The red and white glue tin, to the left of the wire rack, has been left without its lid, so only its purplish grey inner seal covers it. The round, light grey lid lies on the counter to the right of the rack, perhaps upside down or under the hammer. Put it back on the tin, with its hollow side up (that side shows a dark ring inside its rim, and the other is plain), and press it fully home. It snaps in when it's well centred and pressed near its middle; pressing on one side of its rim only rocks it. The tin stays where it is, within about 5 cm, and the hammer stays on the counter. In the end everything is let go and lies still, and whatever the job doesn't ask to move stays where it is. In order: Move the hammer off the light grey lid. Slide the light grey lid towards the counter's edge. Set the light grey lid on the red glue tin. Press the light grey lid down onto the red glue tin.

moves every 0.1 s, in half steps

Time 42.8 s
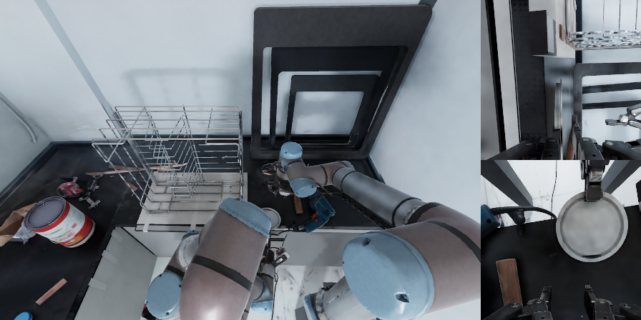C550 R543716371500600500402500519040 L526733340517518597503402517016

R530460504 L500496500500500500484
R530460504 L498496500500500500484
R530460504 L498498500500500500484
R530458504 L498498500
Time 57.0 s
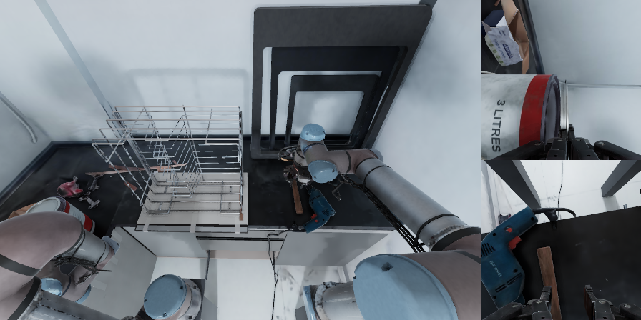C550 R558697372500600500402500520040 L308681328439513578492401510003

L498510502
L498510502
L498510502
L497510504
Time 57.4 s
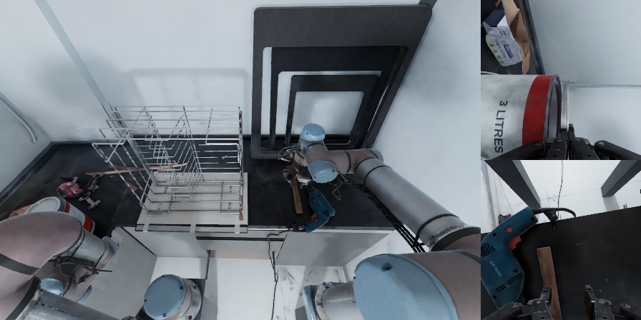C550 R558697372500600500402500520040 L308682328439512578492401509003

L497508506
L495508505
L495508507
L495506507
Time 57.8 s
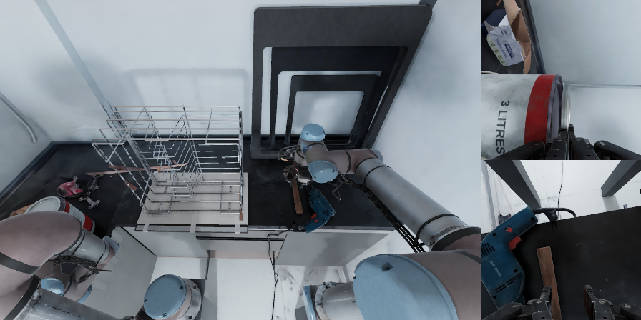C550 R558697372500600500402500520040 L308683328439513578492401510003

L495506507
L495504507
L495504507
L497502506
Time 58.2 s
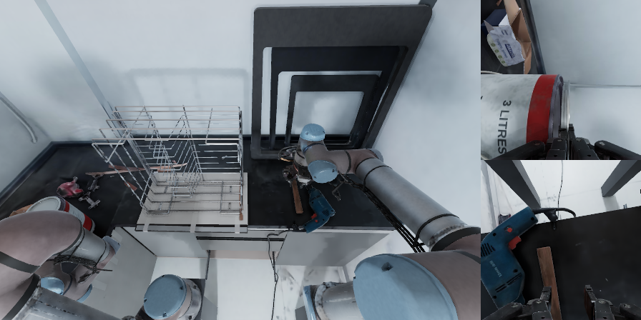C550 R558697372500600500402500520040 L307684329439512578492401509003

L497502504
L497502504
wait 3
L500500502500500500514
L500498502500500500509
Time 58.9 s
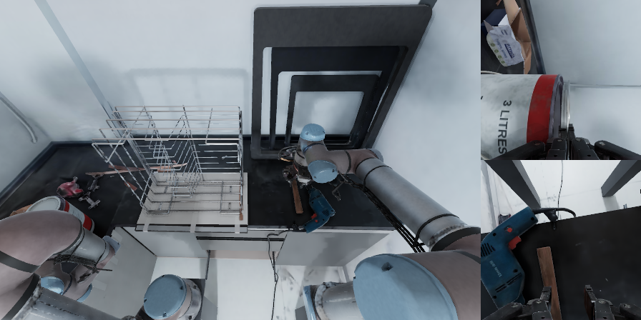C550 R558697372500600500402500520040 L307684329439512578492401509003

L500496502500500500509
L500496502500500500509
L507494493500500500506
L514492484
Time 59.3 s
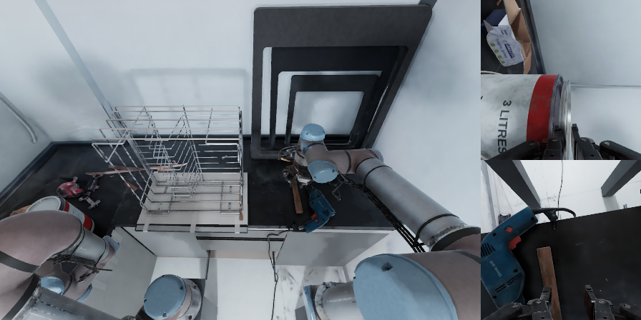C550 R558697372500600500402500520040 L307683329439513578492401510012

L520492477
L522490473495500495500
L522486473489500492500
L517480478474500482500
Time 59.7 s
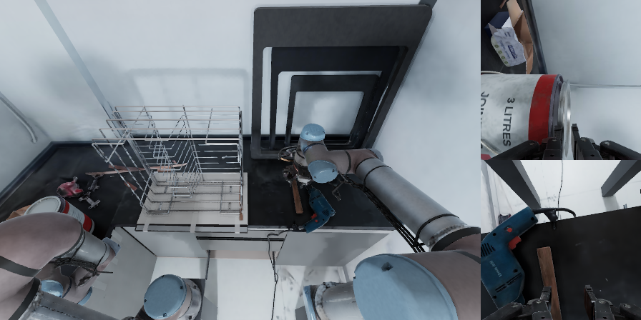C550 R558697372500600500402500520040 L309683326439515578490401512012

L512476484464500473500
L510472487454500467494
L510470489449502462494
L509470493447502460492
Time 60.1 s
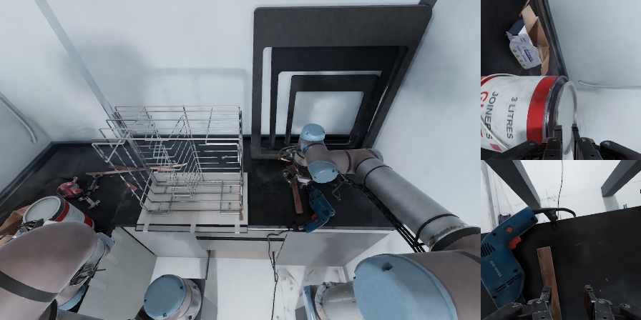C550 R558697372500600500402500520040 L310680324442536573478407528011

L509470495445502458490
L501474504447502458494
L492480513447500460500
L492484513458500468500
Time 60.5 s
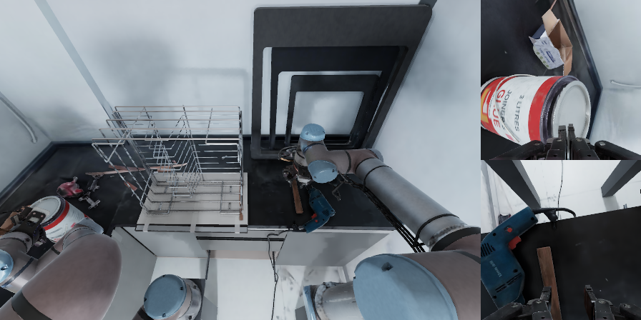C550 R558697372500600500402500520040 L310677325451561563463420548003

L487488520460500470500
L482488524460500470500
L483490522465502475500
L480490523462502472500
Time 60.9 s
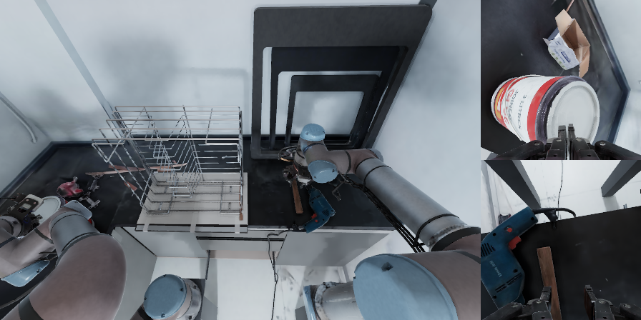C550 R558697372500600500402500520040 L308676327460576552453434559004

L480492525460502470500
L482494524466500473490
L480494523466500473497
L480494523466500473497
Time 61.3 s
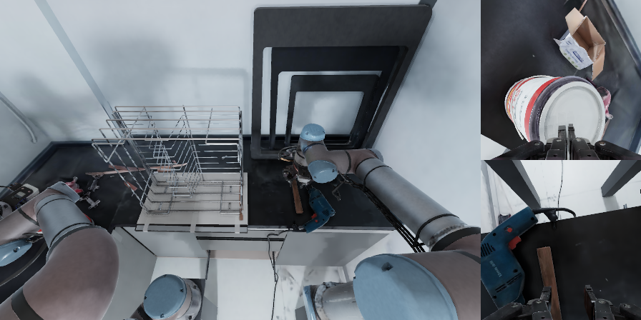C550 R558697372500600500402500520040 L305676330470587539447450568004

L480494523466500473497
L485494518473500480500
L487494518475500480500
L488496516476500482500
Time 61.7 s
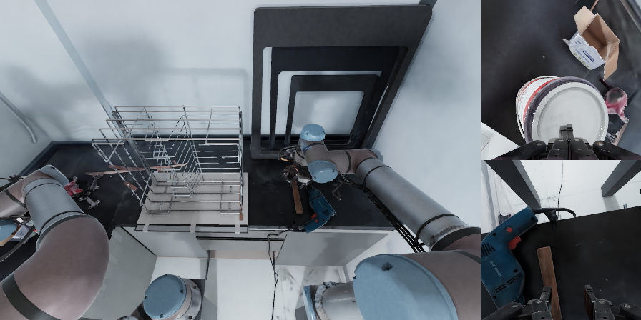C550 R558697372500600500402500520040 L303675332478593528443465574001

L488496516476500482500
L488498516476500482500
L488498514480500485500
L490500513482500485500
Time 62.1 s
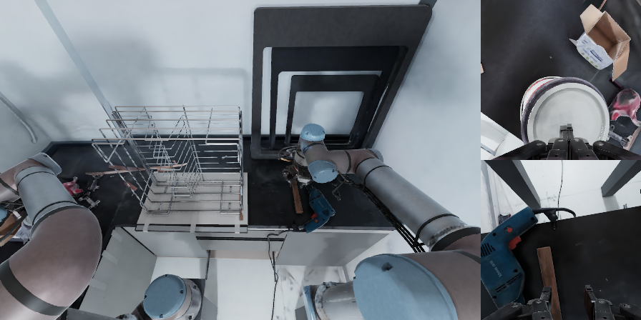C550 R558697372500600500402500520040 L301675334485597519440476577001

L492504511484500488500
L495506509486500488500
L495508509485500490500
L495508509487500490500
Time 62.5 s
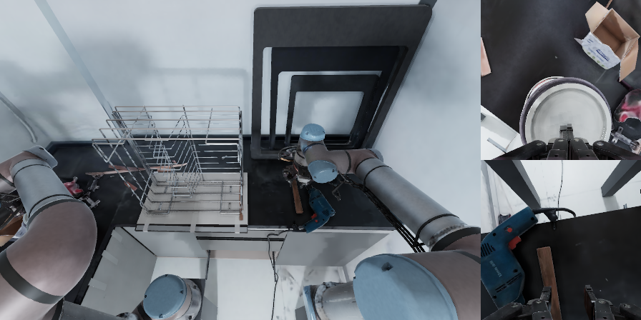C550 R558697372500600500402500520040 L301676335490599513439484578001

L495508507489500490500
L495508507489500492500
L497506508491500493500
L497506506491500495500
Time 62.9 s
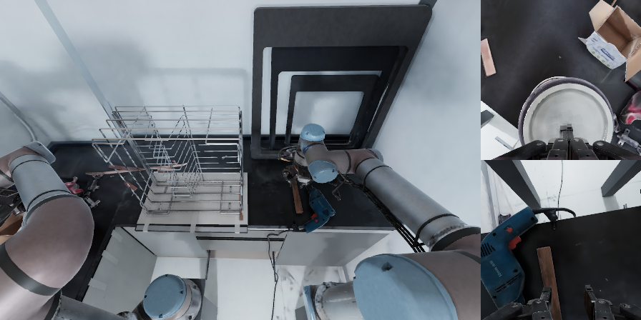C550 R558697372500600500402500520040 L300677336494599508439489578001

L497504506493500495500
L499504506495500495500
L499504506495500495500
L499504506495500495500
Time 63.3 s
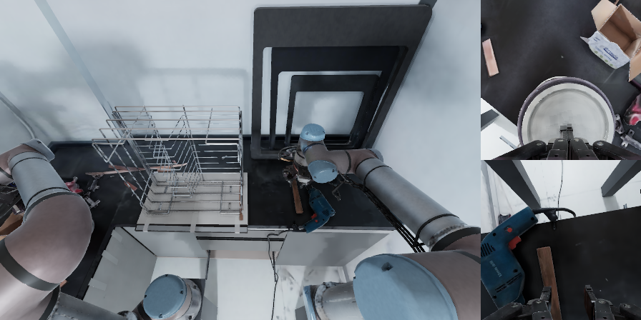C550 R558697372500600500402500520040 L300678336496600506439493579001

L497504504493500495500
L497504504493500495500
L497504504493500495500
L497504506493500495500
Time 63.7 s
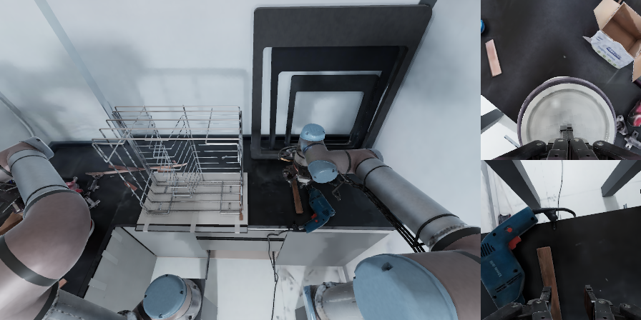C550 R558697372500600500402500520040 L299678336498600503439496579001

L497504506493500495500
L497504506495500495500
L499502504
hold
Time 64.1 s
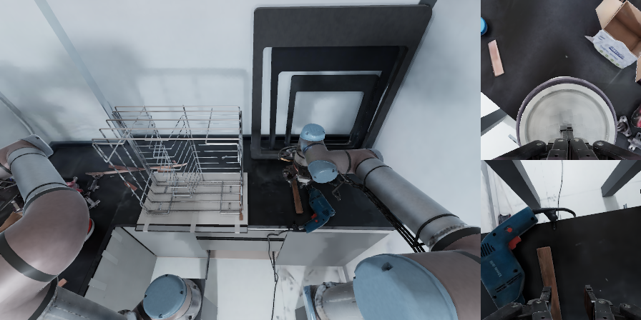C550 R558697372500600500402500520040 L299679337500600501439499579001

hold
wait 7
L500506500
L502512502
L502518502
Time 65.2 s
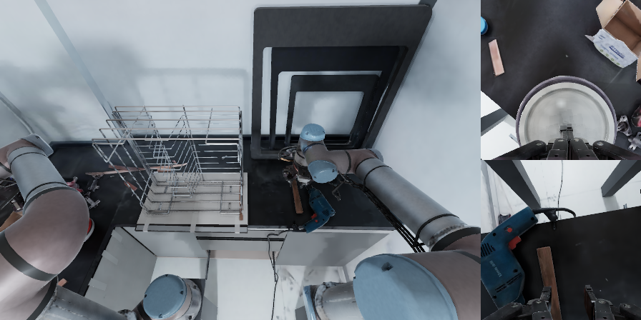C550 R558697372500600500402500520040 L299679337500600500439500579001

L504522503
L504524503
L504526503
L504524503
